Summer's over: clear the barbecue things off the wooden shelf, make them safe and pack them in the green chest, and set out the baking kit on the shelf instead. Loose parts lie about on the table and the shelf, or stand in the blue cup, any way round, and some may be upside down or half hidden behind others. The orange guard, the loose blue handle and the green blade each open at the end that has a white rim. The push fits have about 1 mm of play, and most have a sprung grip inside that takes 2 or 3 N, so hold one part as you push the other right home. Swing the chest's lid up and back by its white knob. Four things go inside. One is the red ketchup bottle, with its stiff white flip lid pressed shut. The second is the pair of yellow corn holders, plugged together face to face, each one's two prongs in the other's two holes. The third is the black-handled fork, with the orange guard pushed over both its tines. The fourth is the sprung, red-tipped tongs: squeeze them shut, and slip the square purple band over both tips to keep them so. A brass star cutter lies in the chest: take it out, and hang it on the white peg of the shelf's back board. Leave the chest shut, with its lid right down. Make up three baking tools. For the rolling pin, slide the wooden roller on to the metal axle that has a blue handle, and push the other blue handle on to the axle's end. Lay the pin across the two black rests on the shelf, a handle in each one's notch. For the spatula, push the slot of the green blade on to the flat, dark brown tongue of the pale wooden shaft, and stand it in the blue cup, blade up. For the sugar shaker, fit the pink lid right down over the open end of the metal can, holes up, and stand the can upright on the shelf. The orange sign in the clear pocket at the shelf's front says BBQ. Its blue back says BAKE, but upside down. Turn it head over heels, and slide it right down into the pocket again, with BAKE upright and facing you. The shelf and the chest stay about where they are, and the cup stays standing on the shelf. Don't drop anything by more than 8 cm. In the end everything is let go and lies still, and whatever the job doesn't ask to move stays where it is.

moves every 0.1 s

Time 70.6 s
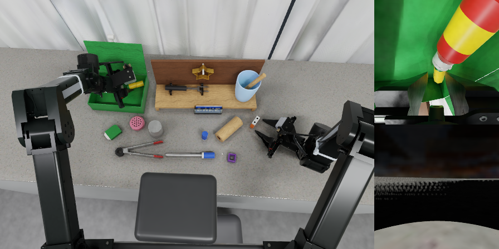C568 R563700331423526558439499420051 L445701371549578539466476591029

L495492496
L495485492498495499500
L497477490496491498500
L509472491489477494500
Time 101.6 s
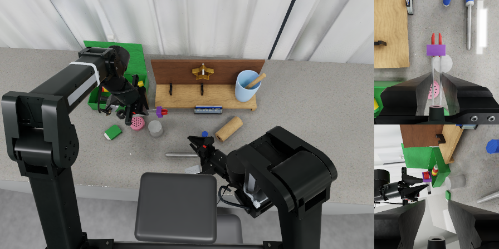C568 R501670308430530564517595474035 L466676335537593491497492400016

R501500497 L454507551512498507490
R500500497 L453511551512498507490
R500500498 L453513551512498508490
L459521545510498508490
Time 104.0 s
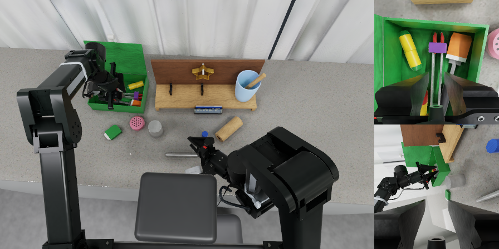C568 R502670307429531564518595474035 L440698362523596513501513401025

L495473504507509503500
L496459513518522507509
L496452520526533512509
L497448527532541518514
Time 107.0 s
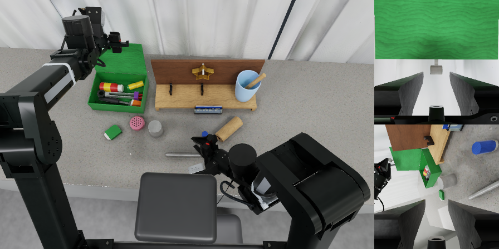C568 R505672307432543559521589459035 L437654392508556582400501509043

R512517498476504497500 L501510508
R513518498474505497500 L500506504
R514518496472505497500 L500504501
R515520495470506498500 L499504500499499500465
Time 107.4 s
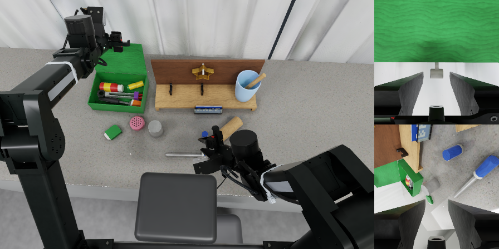C568 R510678307438563547521571432035 L437655393508556582400501509036

R516521494468507499500 L499504500499499500465
R518524494465509500500 L499504500499499501479
R519527493462511501500 L499504500499500501490
R520534491460513502500 L499503495498500500490
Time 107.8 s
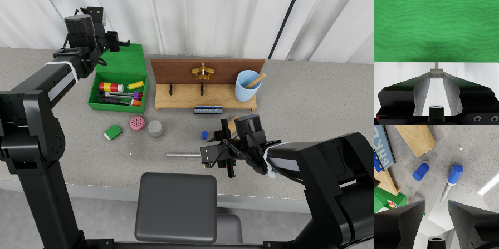C568 R518687307444580523511535407035 L437655393508557582400501509020

R519538490459514503500 L499501491498500500490
R513529492470510502500 L497500478496499501490
R506518494482506502500 L496499469495500501490
R500507497492502502500 L495502461494500501490
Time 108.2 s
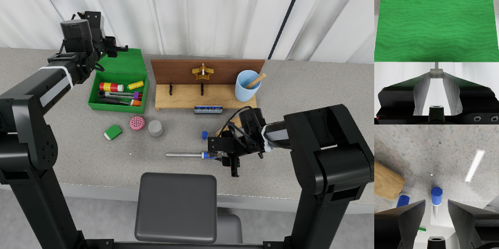C568 R523698304446584503498502400035 L437654385507559580400501508020

R499502499496501502500 L495505458493500501490
R498499500 L495510457493500501490
R498499500 L495514457493500501490
R498499501 L495519459494500501490
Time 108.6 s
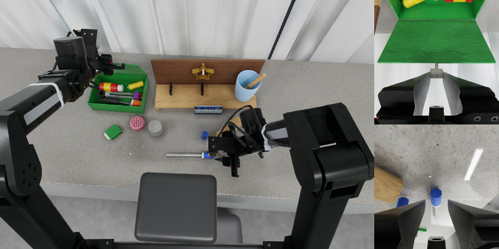C568 R523698304445583502498500400035 L435657369507565576400501508020

R498499501 L495522460494500501490
L496527463494500501490
L496530465493500501490
L496533470494500501490
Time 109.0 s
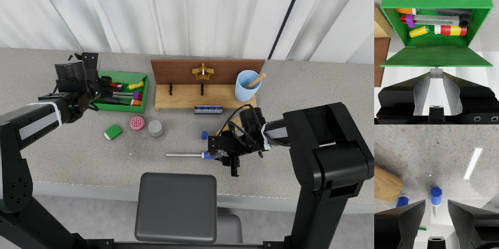C568 R523698304444583501498500400035 L434667354506572570400500508020

L497536473494500500490
L497535480496500500490
L498534484497500500490
L498532488497500500490
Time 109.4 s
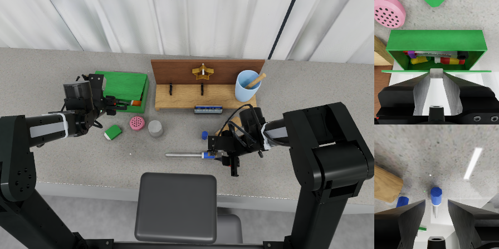C568 R523698304444583501498500400035 L433682346506577564400500508020

L498531491497500500490
L499525494497500500490
L499520497
L499513498
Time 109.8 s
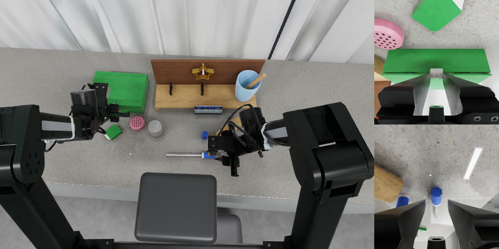C568 R523698304444583501498500400035 L433691344505578562400500508020

L499508499499500500490
L499504498499500500517
L499504497498500500517
L499503497499500500512
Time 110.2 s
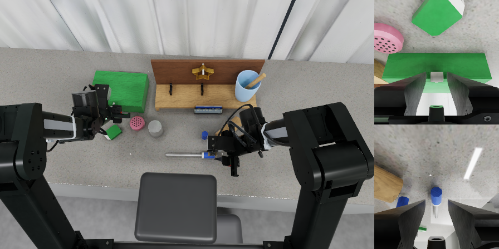C568 R523698304444583501498500400035 L433693344506579561400501508034

hold
hold
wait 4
L500498500
L500497498
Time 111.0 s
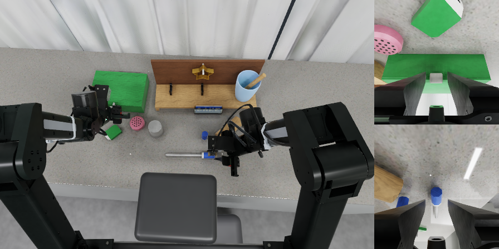C568 R523698304444583501498500400035 L433693344505579561400501508035

L500490494
L499485489
L499485489
L499489490
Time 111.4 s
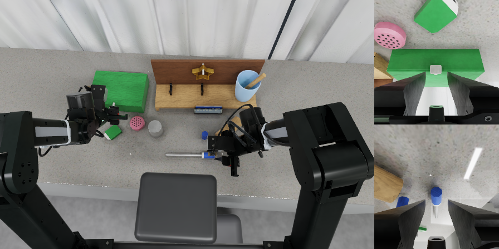C568 R523698304444583501498500400035 L433688341505578562400500508035

L501495494
L501499497
L501501498
L501501498
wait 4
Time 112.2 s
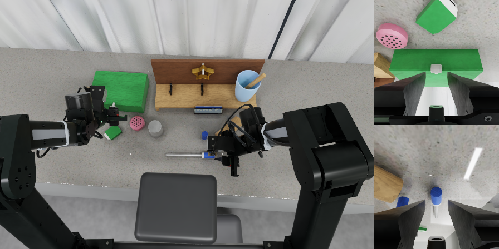C568 R523698304444583501498500400035 L433687339505579561400501508035

R497503500
R495507500
R492512501
R489515502
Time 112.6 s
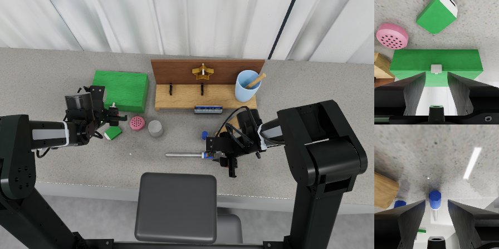C568 R521701304444583500497498400035 L433687339505579561400501508035

R491512503 L506498499499502499500
R494509503 L513495499498504498500
R498504503 L534491496496509495507
R499502502 L551488493495514493507
